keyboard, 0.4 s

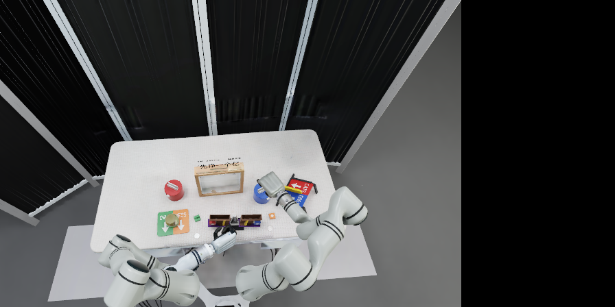R 139 1103 530, -31 95 8, -58 -26 77, 28, tips -16 96 110, -32 121 134, -29 87 77, -41 86 60, -60 81 54. L -45 1156 370, -12 69 71, 99 11 6, 20, tips 16 95 109, 41 113 137, 36 84 80, 49 85 63, 64 81 53. Camera 1233, -1 83 55, 100 1 0

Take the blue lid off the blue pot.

R> d2 f6 w10 k8 e12 j6 z5 L> z5
